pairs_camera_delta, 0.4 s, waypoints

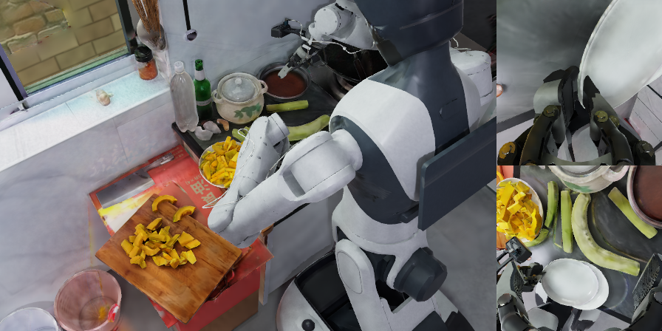R 136 -312 1552, -47 49 74, 57 -47 67, 121. L 144 8 1565, 33 42 85, 81 -58 -4, 4. Camera 1326, 0 -60 -80

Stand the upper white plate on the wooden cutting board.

R: position x=+0 y=+0 z=+0 rotation rx=+0.0 ry=+0.1 rz=+0.1 | L: position x=+0 y=-1 z=-1 rotation rx=+0.1 ry=+0.2 rz=-0.1 grip=-4
